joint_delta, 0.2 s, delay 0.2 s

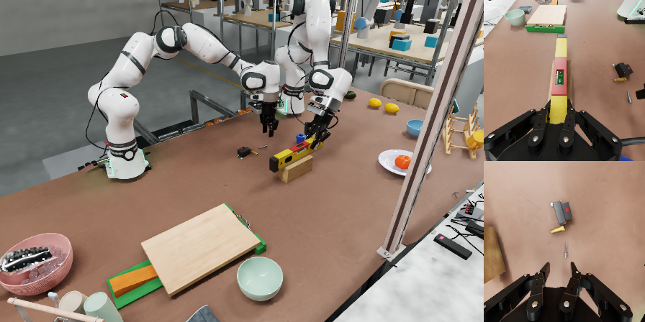R joints 103 44 -38 -93 29 126 154, 216 120 88, 2 -3 -100, -99 15 -2, 50. L joints -27 17 -8 -130 -66 153 115, 460 153 117, 2 -57 -82, -100 -1 -2, 33. Camera 1270 -850 857, -67 51 -55, 61 79 -1

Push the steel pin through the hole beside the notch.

R504555481562537461515501 L500500500500500500500467
